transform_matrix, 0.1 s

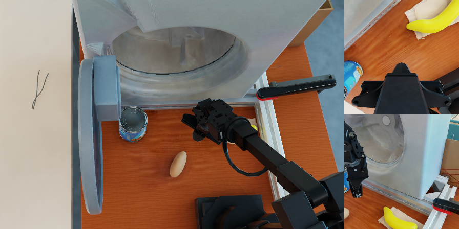R 215 74 86, -1 -1 -100, -58 -82 1, 0. Camera 3 250 817, 34 -15 -93, -6 -99 14
matrix: 0.815 -0.579 -0.007 0.215 -0.579 -0.815 -0.013 0.074 0.001 0.014 -1.000 0.086; gripper: 0.000

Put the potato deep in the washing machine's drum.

matrix: 0.812 -0.584 -0.005 0.210 -0.584 -0.812 -0.009 0.078 0.001 0.010 -1.000 0.088; gripper: 0.040
